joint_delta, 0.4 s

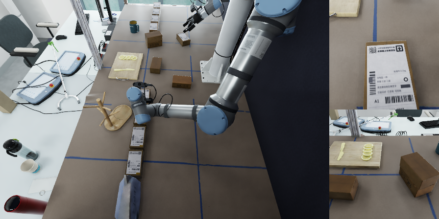R joints -6 -85 144 -113 39 99, 290 -229 245, 72 -1 -69, -1 -100 0, 88. L joints -59 -112 -64 -159 -146 22, 570 407 73, -1 -50 -87, -100 1 1, 87. Camera 408 1111 1003, 1 -57 -82, -100 -3 1

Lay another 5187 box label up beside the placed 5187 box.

R500500500500500500499 L494502494506496503501
